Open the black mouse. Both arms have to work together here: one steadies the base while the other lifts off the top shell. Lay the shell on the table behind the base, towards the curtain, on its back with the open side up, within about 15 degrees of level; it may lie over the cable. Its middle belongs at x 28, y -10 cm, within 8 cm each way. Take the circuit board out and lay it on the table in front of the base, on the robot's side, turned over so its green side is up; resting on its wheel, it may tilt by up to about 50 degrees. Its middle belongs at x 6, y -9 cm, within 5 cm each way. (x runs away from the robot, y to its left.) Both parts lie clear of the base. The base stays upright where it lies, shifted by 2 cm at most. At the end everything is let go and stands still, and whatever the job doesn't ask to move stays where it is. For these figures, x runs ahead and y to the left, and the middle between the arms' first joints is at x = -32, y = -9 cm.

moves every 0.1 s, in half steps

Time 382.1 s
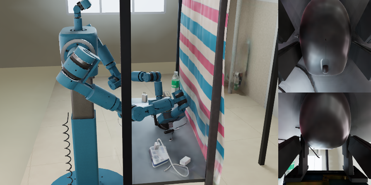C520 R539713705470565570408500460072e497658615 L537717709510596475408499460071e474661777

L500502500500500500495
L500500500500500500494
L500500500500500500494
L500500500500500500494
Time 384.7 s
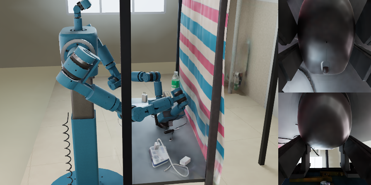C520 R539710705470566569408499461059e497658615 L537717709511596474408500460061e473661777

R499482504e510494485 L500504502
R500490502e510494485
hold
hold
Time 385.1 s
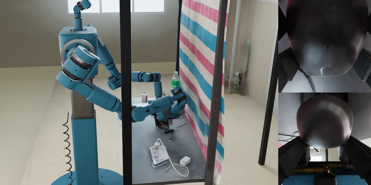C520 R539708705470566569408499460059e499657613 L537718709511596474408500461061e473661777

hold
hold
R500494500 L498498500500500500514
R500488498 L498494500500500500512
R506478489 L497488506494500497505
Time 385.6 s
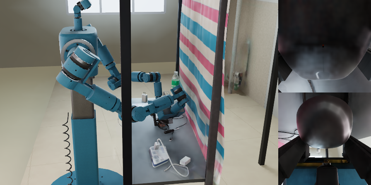C520 R539706705470565569408500461059e499657612 L536717710511596474408500461072e472662779

R509472481 L496484512489500494500
R516468476499510508490 L490472527475498490500
R520466473498520516490e514496464 L487458534464498484500
R523470483493538531490e507502467 L484458538460498482500
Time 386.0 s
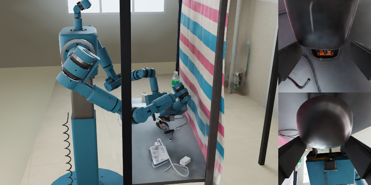C520 R542699701472564572405489472059e501657607 L534710715520587455408500460072e463669791

R526478492489554545490 L485462534458500482500
R519484505492558551490 L488472527466500487500
R517490511492560553490 L491482521475500490500
R518492515493562560490 L497490510487500494500
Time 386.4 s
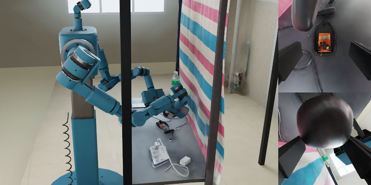C520 R547695702481560578415450518059e498660605 L532704719527572436408500461072e451676802

R518494517495564562490 L499500506
R518496517499564563490 L500500498498500500495
R516498517500562565490 L501502496500500500495
R516500515503558563490 L503504496500500500494
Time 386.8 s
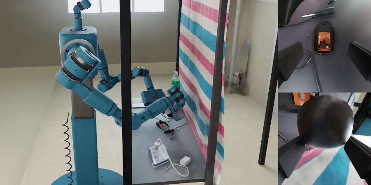C520 R551694705493554584466420549059e492665606 L532705719527571436408499461067e449676803

R516502515503556559490e474520500 L503506494500500500494
R516506515507558562490e472522500 L503504496500500500494
R516508515509558564490 L501502496498500500494
R516510515513556565490 L500500498500500500494
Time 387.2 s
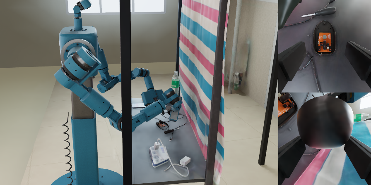C520 R556694708506549587530416546059e486670608 L532705718527571435408499461060e449676802

R514510516515552561490 L500500500500500500494
R516514517517552563490 L500500500500500500494
R517514519520556568490e465516517 L500500500500500500494
R515518518524556570490e463516515 L500500500500500500494
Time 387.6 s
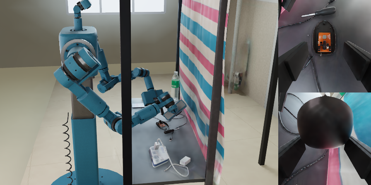C520 R560697712520543588580441510059e477673613 L532705718527571435408499461052e449676802

R516524517526554569490 L500500500500500500494
R515526518529552565490 L500500498500500500494
R513526518528546559490 L500500500500500500494
R508532513523536546490e476508509 L500500500500500500494
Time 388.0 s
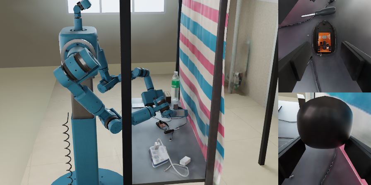C520 R565701715534538586594486469059e469676620 L532705718527571435408499461044e449676802

R507538509519528535490e487508494 L500500500500500500495
R501544494509514520490
R495538491503504507490
R494530489
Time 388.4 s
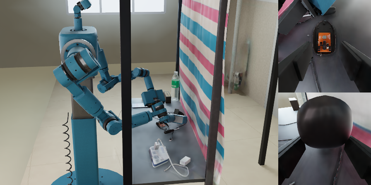C520 R565709715538537585591500460059e467677618 L532705718527571435408499461041e449676802

R494522487e505508464
R495516491e510506459
R496516489
R497508495 Le502496510
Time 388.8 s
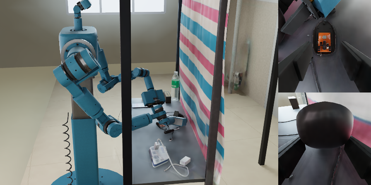C520 R564711713538536585591500459059e468678614 L532705718527571435408499461041e450676802

R498504498 Le502496510
hold
hold
hold
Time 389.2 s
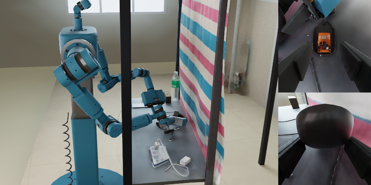C520 R564711713538536585591501459059e468678613 L532705718527571435408499461041e450676803

R498502500500500500514 L503506496500500500485
R500502500500500500513 L505510491500500500485
R500502500500500502510 L510518485500500500493
Re511500477 L513524478
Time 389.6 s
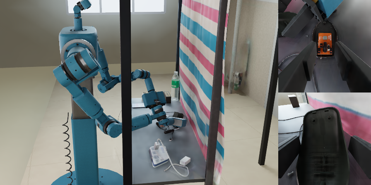C520 R564712713538537585591501459072e468678613 L534708716527571435408499460027e450676801

R498494498e513500470 L509524479
R497490491 L507518481
R492474483 L506512487
R488462470498498500500 L503508492
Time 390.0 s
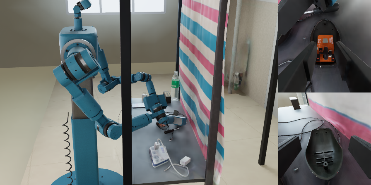C520 R563708710537537585591500459072e469679607 L535712713527571435408499460027e451676798

R487456454496496501500e502508446 L501504496500502500473
R484452443495496503500e507506436 L500502498500502500473
R484452431493494503500 L500500500500500500486
R483452427491492503500
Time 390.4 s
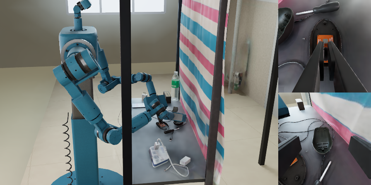C520 R560698697533542584593500463072e470680596 L536712712527571435408499461005e451676798

R484454431491494503500
R485458437493494503500
R490472458495496503500 L500488500
R495484477e501500494 L500476500
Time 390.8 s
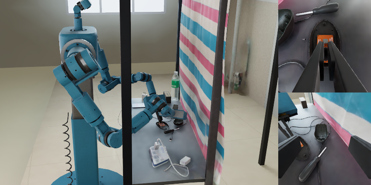C520 R558691684530547583594500466072e472679587 L535711712526571435408499461005e452676798

R495494493e497502508 L502470500
R495496505 L502468500
R495500507 L500482500
R495500505 L500494500
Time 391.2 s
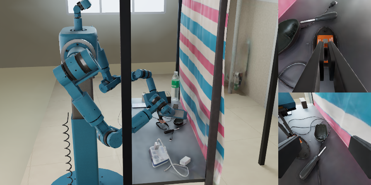C520 R558690684530547583594500466072e471680589 L536706712527571435408499461005e453675798

R495500503
R495500505
R497500504
hold
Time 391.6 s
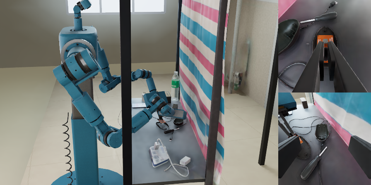C520 R557690684529547583594501467072e471679588 L536706712527571435408499461005e453675798

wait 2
L500494500498496502508
L498488498497494506500
L493480495491480521500
L489474492483466534500
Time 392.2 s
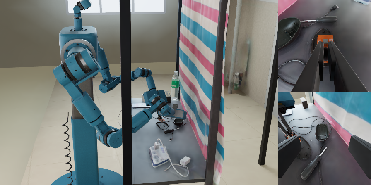C520 R557690684529547583594501467072e471679588 L535703712526571435414487451006e453676795

L482476487475450547500
L478480487471438560500
L476486484470440562500
L478488485473442561500
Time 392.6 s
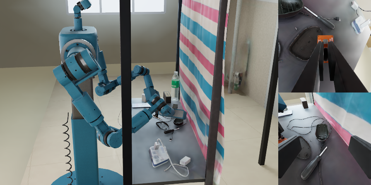C520 R557690684529547583594501467072e471679588 L530699709525569432458444428006e446680782

L476492482472440565500e473510453
L474496482470436566500e471510461
L474502486472438567500
L474502484470438568500
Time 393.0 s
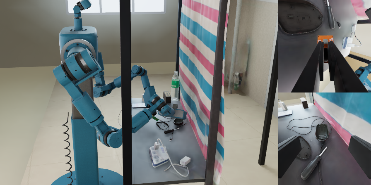C520 R557690684529547583594501467072e471679588 L525699706524567429528426439006e440682771

L474504482469438570500e469504449
L474510482471438573500e471502461
L473516488473440573500
L474516484473440573500
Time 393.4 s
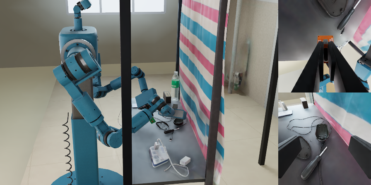C520 R557690684529547583594501467072e471679588 L519701703522564426585450482006e433682759

L476520484473442571500e470500471
L476524486476446567500e472508500
L478532497482460552500
L484534502486470538500
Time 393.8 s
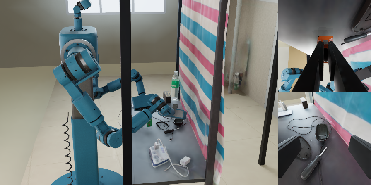C520 R557690684529547583594501467072e471679588 L515707702521562424597492521006e428682756

L488530512492482523500e481514530
L489528523497494508500e487520557
L490528529
L492526529
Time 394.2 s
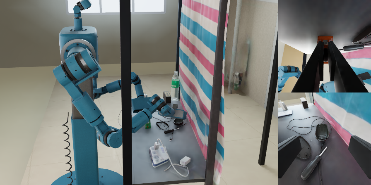C520 R557690684529547583594501467072e471679588 L513711705521560423596500527006e424685763

L492522523e493514560
L493522521e495514574
L493518517
L497512510
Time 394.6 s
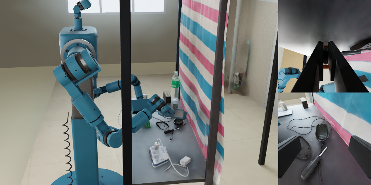C520 R557690684529547583594501467072e471679588 L512715709521561423596500527006e423687773

L499506504e503502531
Le504502527
L498502502
hold
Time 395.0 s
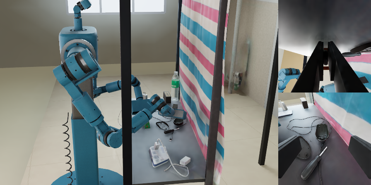C520 R557690684529547583594501467072e471679588 L511717710521561424596500527006e423687776

hold
L500500502500500500514
L500500500500500500505
hold
